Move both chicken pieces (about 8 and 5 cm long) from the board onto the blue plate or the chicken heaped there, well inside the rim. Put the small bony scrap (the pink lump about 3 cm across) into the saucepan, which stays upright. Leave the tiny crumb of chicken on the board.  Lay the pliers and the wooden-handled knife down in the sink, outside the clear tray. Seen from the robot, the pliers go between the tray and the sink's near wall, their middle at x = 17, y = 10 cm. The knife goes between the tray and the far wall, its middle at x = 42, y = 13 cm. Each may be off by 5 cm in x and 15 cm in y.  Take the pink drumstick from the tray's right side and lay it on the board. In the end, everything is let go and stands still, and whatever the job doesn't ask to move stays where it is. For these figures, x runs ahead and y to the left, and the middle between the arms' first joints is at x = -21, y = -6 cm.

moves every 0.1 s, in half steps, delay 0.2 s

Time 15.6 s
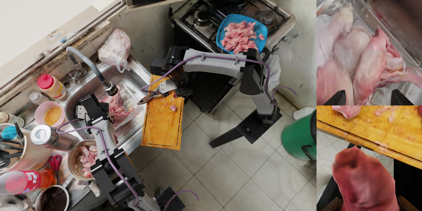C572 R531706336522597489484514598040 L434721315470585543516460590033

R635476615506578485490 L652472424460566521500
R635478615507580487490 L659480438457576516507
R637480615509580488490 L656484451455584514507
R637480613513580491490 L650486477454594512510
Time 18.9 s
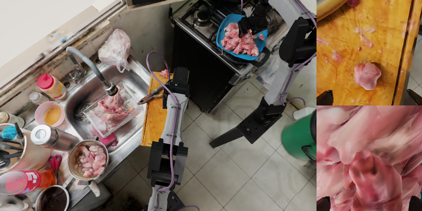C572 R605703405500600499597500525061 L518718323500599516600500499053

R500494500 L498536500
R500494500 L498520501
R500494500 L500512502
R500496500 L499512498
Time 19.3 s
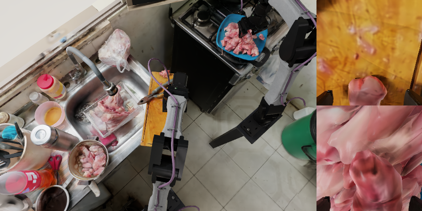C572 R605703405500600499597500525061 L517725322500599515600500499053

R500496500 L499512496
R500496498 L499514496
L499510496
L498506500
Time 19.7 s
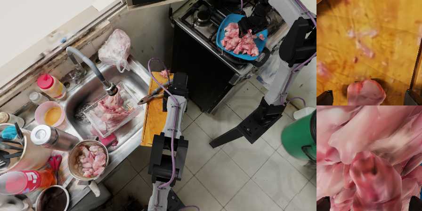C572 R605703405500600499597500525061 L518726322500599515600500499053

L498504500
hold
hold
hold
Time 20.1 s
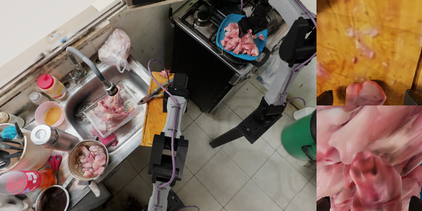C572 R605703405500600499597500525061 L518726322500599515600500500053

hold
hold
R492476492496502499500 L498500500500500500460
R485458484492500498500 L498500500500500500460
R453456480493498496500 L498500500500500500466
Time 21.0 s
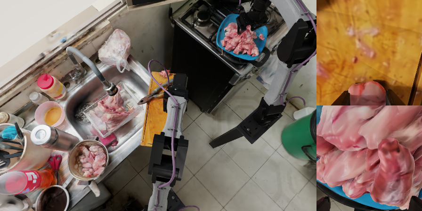C572 R595694403501600499595500530061 L518727322500599515600500500024

R349552453490488489510 L436420451495490497490
R347558451494490490513 L395408431499482496490
R345560450498492491509 L372402418503476495490
R338558448503492497505 L359410402505474495490
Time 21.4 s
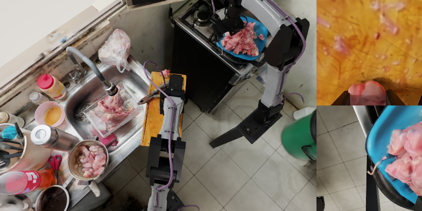C572 R569697393504600496590498543074 L509722316499599510600500507024

R331558449508492500500 L360422400509474496490
R334560445511494505500 L361432401513474497490
R334560445515496508500 L363436401516474500490
R346558448516498510500 L362436405521472505490
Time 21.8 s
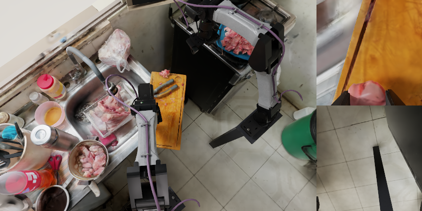C572 R542702382503600499585497553078 L483712299497599511596500527024

R355554453516498510500 L359436410526472510490
R378550460514502510500 L360438415531474516490
R394548468512502509500 L361442419532476520490
R423546477509504506500 L374458426530480522490
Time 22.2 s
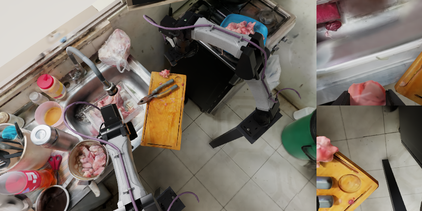C572 R519706371497600506581499558078 L458706281490598517587500549024

R440544483507502504500 L386472437527484523490
R463538493506504501500 L413498450522492518490
R475536502 L432516459519498515490
R484534506 L456524477516504512490
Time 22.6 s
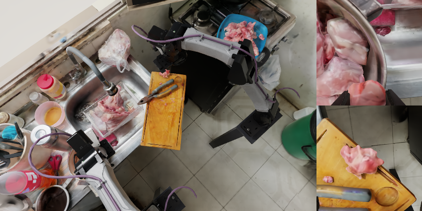C572 R510708367493599509581500559078 L439706266480595522577501563024

R486534505 L470524489514506510490
R486534505 L481518502513506507490
R487534503 L487516503509506504490
R489532502 L490506506507506504490
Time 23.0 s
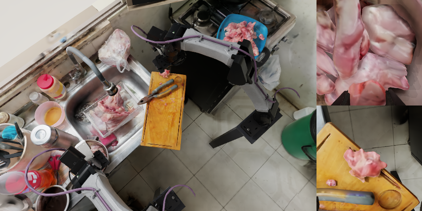C572 R510708367492599510581500558078 L435713259479595524576501565024

R492522500 L491498510507506504490
R494506501 L493490511509506506490
L493490511507504504490
L494490509507504504490
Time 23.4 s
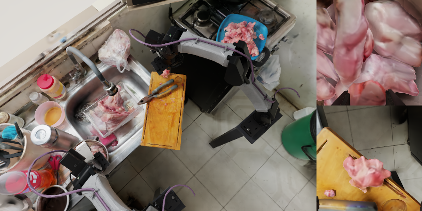C572 R508712367494599511582499558078 L435715259479595524576501565024

L494488509507504504490
L494488509507504504490
L496490507505504503490
L497490505
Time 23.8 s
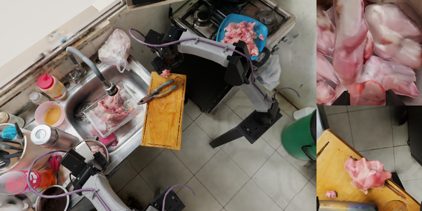C572 R508712368493599511582499557078 L434715259478594526577500564024

L497492503
L498492501
L498492501
L498494500
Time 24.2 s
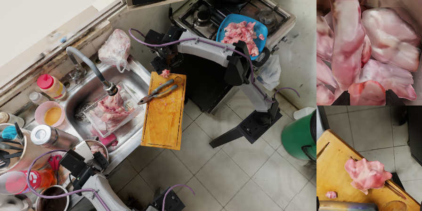C572 R508712368493599511582499557078 L434715260478594527578499563024

L498494500
hold
hold
hold
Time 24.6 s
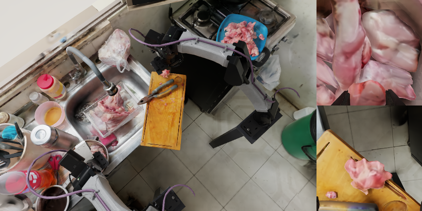C572 R508712368493599511582499557078 L434714260478593528578500563024

hold
R505502495497476495496 L500500500500498500519
R506504491494454492500 L500500500500498500519
R504508493492438492492 L500500500500498500517
R500514492490432491494
R496526493489432493491
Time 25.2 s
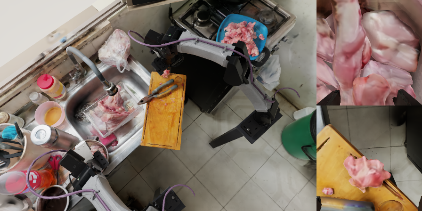C572 R508712367494599510572497569072 L434714260478593528578500563042

R493538496489434493493
R496554499491446496494
R496566501493458496500
R502562499492474498500
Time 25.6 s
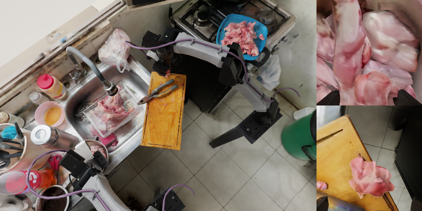C572 R506718367497600505548497588062 L434714260478593528578500563042

R505558495492486498500
R505540497494494501500
R500522500495496503500
R498512501
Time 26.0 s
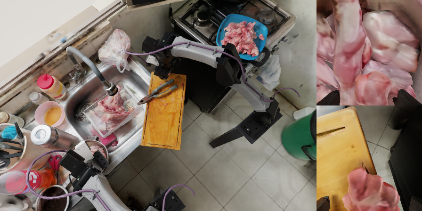C572 R508726366500600503539497592061 L434714260478593528577500563042

R498508500
R500508498
R502508499
R502506499
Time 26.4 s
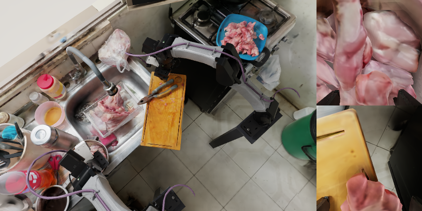C572 R507727366499600503538498592061 L434714260477593528577500564042

hold
hold
R497496497
R499496498
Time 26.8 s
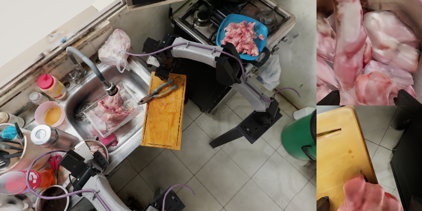C572 R508728366498600501538500592061 L434714260477593528577500564042

hold
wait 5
R500496500500502500460 L499476496496492501500
R500496500500502500460 L496452491493484502500
R501496502500502500460 L483432496496472507500
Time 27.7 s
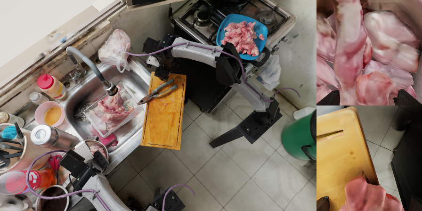C572 R507728366498600501538500592045 L434714260477593527577500564042

R501496502500500500460 L474426506500466510500
R510476509503506497460 L502448519500470500500
R519454517505510495460 L532470530499474487500
R533434543508522494490 L574490553495478478500
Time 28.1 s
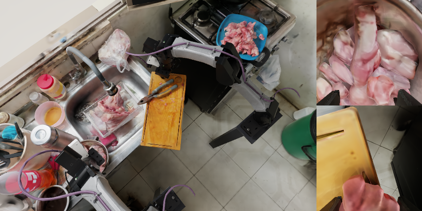C572 R508728366498600501538500592042 L430703262468591525568503573042

R547422569511532497490 L598500571490478475500
R586422585504542493490 L617514586486472474506
R621428585495548488490 L622528589481466477506
R644422586490554489490 L629538589481450477508
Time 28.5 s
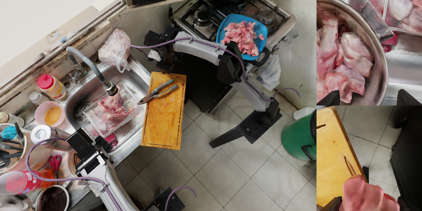C572 R512720373500600502549498587042 L444699276474593525565498576045

R652418584489558493490 L633540590482438479505
R658422579491560496490 L630538593487418478500
R660432572490562498490 L628538593491402477500
R656440569492564500490 L606536596495388476500
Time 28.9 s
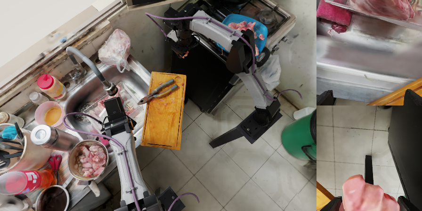C572 R533712388504600498570499572042 L465703293481597517554496584052

R654444568495564503490 L590534596499380477500
R652446568501562504490 L560532593503386478500
R650446567505560505490 L543534587505396479500
R641454565509550504490 L522534569503416478500
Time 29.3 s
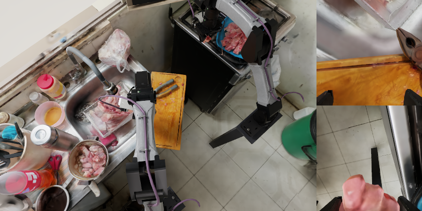C572 R563704405502600494592500539042 L485706318486598514503486599052

R630462565514540503490 L515534559501432478500
R607472559516528502490 L505534540498454483500
R591478559518520500490 L501534529495468486500
R566490551518510500490 L501534506490482491500
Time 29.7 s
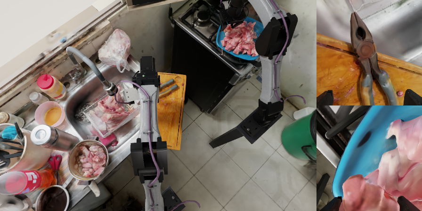C572 R584701414500600495599500516042 L487707331489598519469478593052

R549502545518504500490 L499534494487490493500
R530512528513500499490 L500534484485494494500
R521516515507500498490 L498534481484496496500
R513500513509498498490 L498534483484496498500
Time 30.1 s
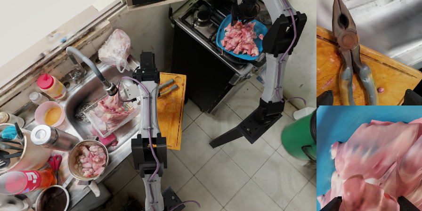C572 R596704420499600498600501507042 L488707335492597522460477589052

R509490514509498498490 L498534483484498498500
R509484513509498498490 L497530485486498499500
R510482511509500498490 L497520487490500500500
R510482511509500498490 L498506493
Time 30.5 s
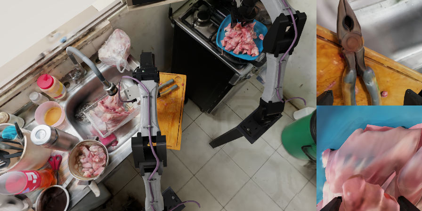C572 R596706420499600498600501508042 L488710334492598517459481589052

R510482511509500498490
R508484508507500498490 L501496502
R505486505507500498490
R501490502
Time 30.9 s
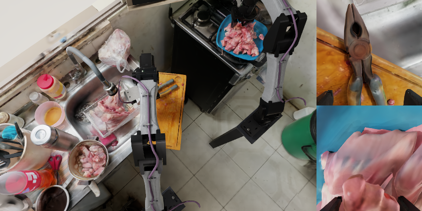C572 R597705421500600500600500508041 L487711333492599515458483589052

R500496502
hold
R499508498
R499508498
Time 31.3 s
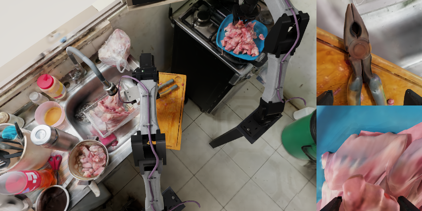C572 R597703422500600503600499507041 L487711333492599515458483589052

R499506498
R498504500
R498504500
hold
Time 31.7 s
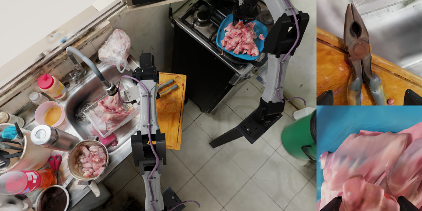C572 R597703421501600503600499507041 L487711333492599515458483589052

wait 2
R500504500498500501520 L504512507498490493500
R500504500498500501520 L509522513495480486500
R500504500498500501518 L510556519495480486500
L509588514495484488500
L506592499494490492500
L502586490493492494500
